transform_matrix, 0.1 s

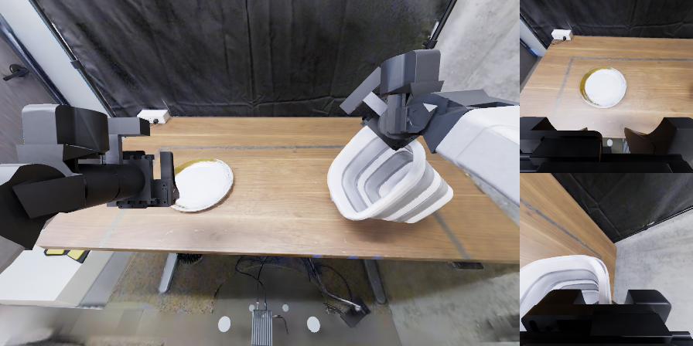R 471 -305 276, 74 -48 -48, 13 -60 79, 19. L 336 255 214, 72 0 -69, 2 -100 1, 74. Camera 100 25 544, 68 3 -73, 2 -100 -2
right matrix: 0.665 0.131 0.735 0.471 0.644 -0.600 -0.475 -0.305 0.379 0.790 -0.483 0.276; gripper: 0.019
left matrix: 0.693 0.016 0.721 0.336 0.020 -1.000 0.003 0.255 0.721 0.012 -0.693 0.214; gripper: 0.074

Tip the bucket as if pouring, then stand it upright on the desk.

right matrix: 0.624 0.024 0.781 0.470 0.653 -0.564 -0.505 -0.307 0.429 0.825 -0.367 0.313; gripper: 0.000
left matrix: 0.693 0.016 0.720 0.336 0.020 -1.000 0.003 0.255 0.720 0.012 -0.693 0.214
